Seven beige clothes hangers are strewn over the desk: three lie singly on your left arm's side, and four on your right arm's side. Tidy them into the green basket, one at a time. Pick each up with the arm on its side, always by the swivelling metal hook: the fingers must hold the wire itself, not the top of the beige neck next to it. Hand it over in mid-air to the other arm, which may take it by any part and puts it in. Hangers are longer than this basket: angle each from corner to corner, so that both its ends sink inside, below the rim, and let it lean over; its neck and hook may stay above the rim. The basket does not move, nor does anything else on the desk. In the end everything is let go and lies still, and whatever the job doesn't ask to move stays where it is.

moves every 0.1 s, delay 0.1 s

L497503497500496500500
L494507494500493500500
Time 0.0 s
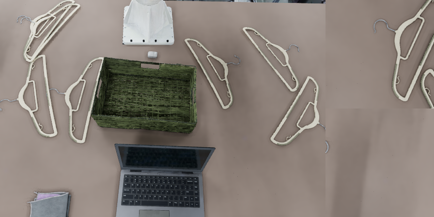C565 R292658368497600508402498480088 L700651364507600499404507527088

L486516487500482501489
L479525479499473502489
L471536471499462502478
L464544465499454503478
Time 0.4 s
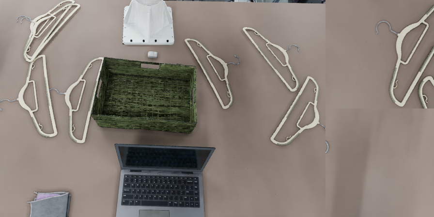C565 R292658368497600508402498480088 L697654362506600499401506514083

L459549460499448503475
L456553458499444503477
L455553458499444503471
L456552458498444503473
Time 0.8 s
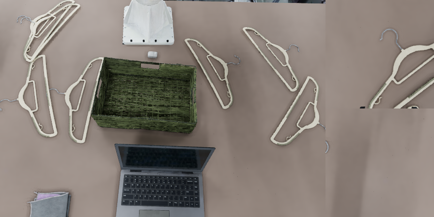C565 R292658368497600508402498480088 L688665353504600501404504473061

L461546463498451503480
L465541467499457503483
L474531475499467502495
L480523482500476502500
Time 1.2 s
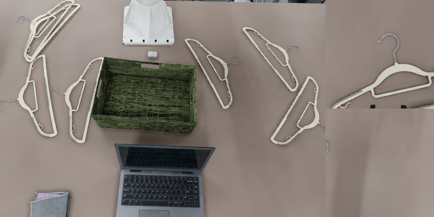C565 R292658368497600508402498480088 L678676344501600500423501436038

L487515489500485501500
L493509494500491501500
L496505497500495500500
L498502498
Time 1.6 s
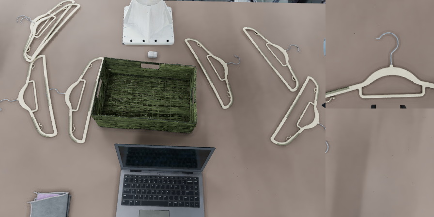C565 R292658368497600508402498480088 L675680341500600500434500425036

L498501499
hold
hold
hold
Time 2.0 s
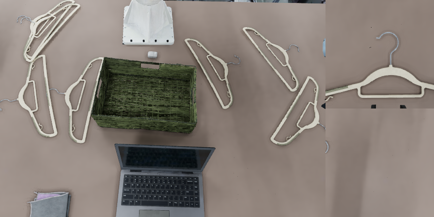C565 R292658368497600508402498480088 L674681340500600500436500423036

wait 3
L504506496
L507511491
L516526481500500500484
L524539471500500500484
L528549467500500500484
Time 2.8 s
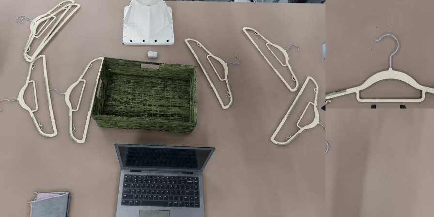C565 R292658368497600508402498480088 L676684338500600500436500423036

L529555465
L525553470
L521549475
L514536483
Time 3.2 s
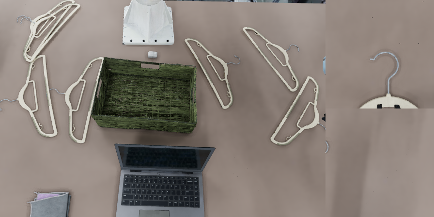C565 R292658368497600508402498480088 L682696330500600500436500423020

L509525489
L505515494
L503508497
L502504498
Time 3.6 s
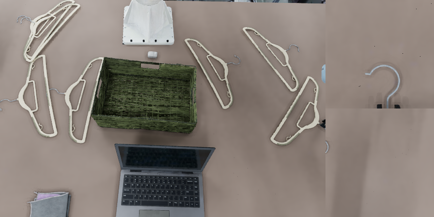C565 R292658368497600508402498480088 L685703327500600500436500423020

L501502499
hold
hold
hold
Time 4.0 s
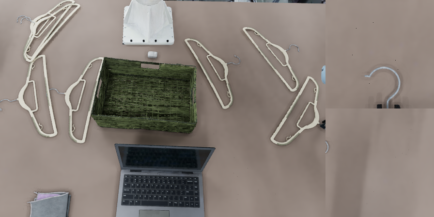C565 R292658368497600508402498480088 L685704326500600500436500423020

L500502500
L500504500
L500505500
L500505501
L500504501
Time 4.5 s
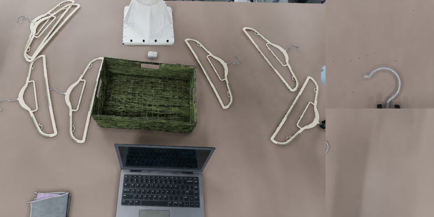C565 R292658368497600508402498480088 L685705326500600500436500423020

L500503501
L500502500
L500502500
hold
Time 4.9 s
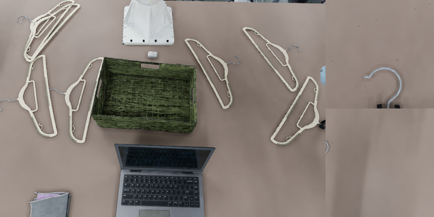C565 R292658368497600508402498480088 L685706327500600500436500423020

hold
hold
L500501500
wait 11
L500500501
hold
hold
hold
hold
L500500501500500500480
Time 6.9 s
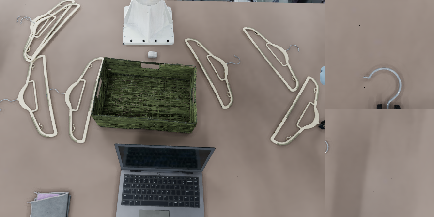C565 R292658368497600508402498480088 L685706326500600500436500423020

L500500501500500500480
L500500501500500500480
hold
L501500501500500500492
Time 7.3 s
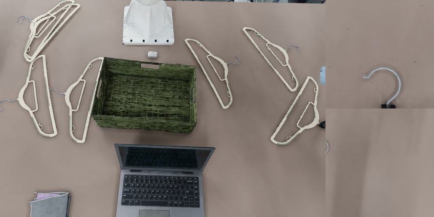C565 R292658368497600508402498480088 L685706326500600500436500423005

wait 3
R508498500500499499500 L501492500
R516496499499498498500 L501485500
R538490498499496495500 L496470500
R557485498498494493500 L491456500498501500498
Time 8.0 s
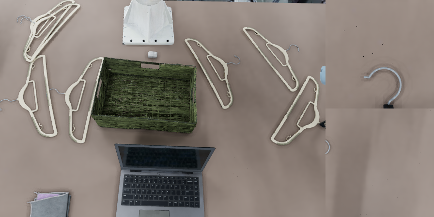C565 R293657368497600507402499479088 L685705327500600500436500424002

R582479497497492490492 L474451501495505500498
R600475497497490488492 L458450502492508499498
R613471496496489487488 L434448504488512498498
R620469496496488486488 L416447506485516497498
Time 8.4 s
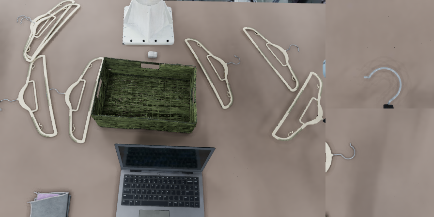C565 R310653366504600505404505473086 L680694327500600497433498426002

R624468496496488485487 L400446508483519496498
R626467496496487485492 L391445509482520496498
R626467497496487484489 L387444510481521496498
R627467497496487484492 L384443510480521496498
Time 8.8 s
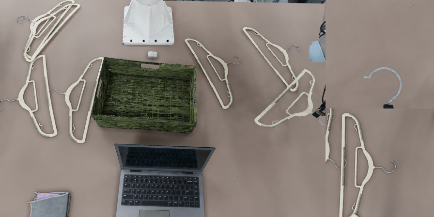C565 R339646364515599502408515464075 L658682329502599483423491437002

R627467497496487484489 L383443510480522496498
R627467497496487485492 L382443510480522496498
R627467497496487485490 L382444510480522496498
R627466497496487485492 L382444511480522496498
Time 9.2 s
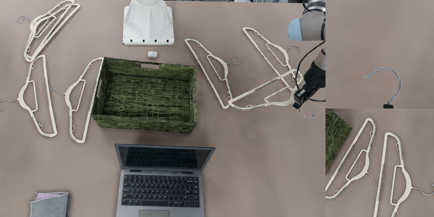C565 R369638362528596501415525453066 L630668332501594467412485454002

R627466498496487485489 L382445511479522497498
R627466498496487484492 L382445511479522497498
R627466498496487484489 L381445510479522497498
R627466498496487484491 L381445510479522496498
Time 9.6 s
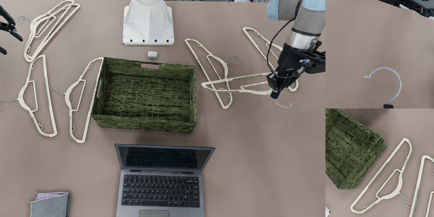C565 R400630360539592501424533443058 L602656335496587452405481474002

R626467497497488485490 L381445511480522496498
R626467497497488485492 L381445511480522496498
R626467497496488485484 L381445511480522496498
R626467497496487485486 L381445511480522496498
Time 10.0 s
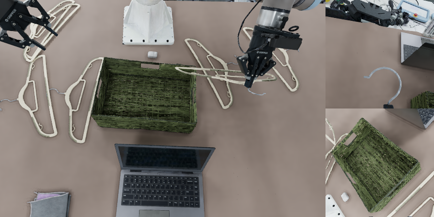C565 R430622359551586503435540435050 L574643338488578439402482495002

R622468497496488485487 L381445511479522496498
R618469497496488486489 L381445512479522496498
R603473498497490487494 L381445512479522496498
R589476498497491489500 L381445512480522496498
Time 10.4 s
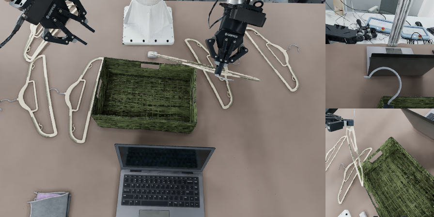C565 R459614357560580505448544427037 L546630340478567429402486517002

R567482499498493492500 L384446512480521497498
R549487499499495494500 L388449511481520496498
R531492500499497496500 L400455510483518497498
R518496500 L412460509485516497498
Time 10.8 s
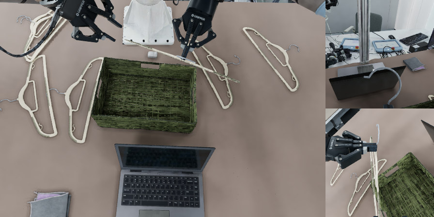C565 R477610356566575508456547423036 L518617344467556424407493536002

R510498500 L433469507489512498498
R505499500 L449477505491509499498
R503500500 L467485503495506499498
L480491502497503500498
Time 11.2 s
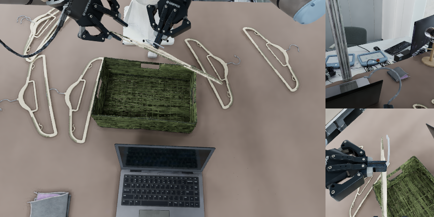C565 R480609356567574508457547423036 L500610346459549423411499546002

L489495501
L494497501
L497498500
L498499500
